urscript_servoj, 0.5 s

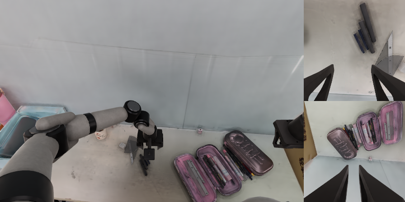R joints -68 107 -54 -120 -68 -71 -13, 289 -377 320, 20 1 -98, -1 100 1, 17. L joints -61 19 -74 -74 -40 -40 -64, 430 9 71, -2 1 -100, 2 100 1, 63. Camera -4 -13 792, 71 2 -70, 1 -100 -2
servoj([-1.1834, 1.8618, -0.9409, -2.0973, -1.1866, -1.2418, -0.2230]) # right
rq_move(206) # right
servoj([-1.0656, 0.3266, -1.2945, -1.2990, -0.6955, -0.6899, -1.1147]) # left
rq_move(75) # left

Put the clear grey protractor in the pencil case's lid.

servoj([-1.0485, 0.2908, -1.1288, -1.0314, -1.0025, -1.0514, -0.8882]) # left
rq_move(50) # left
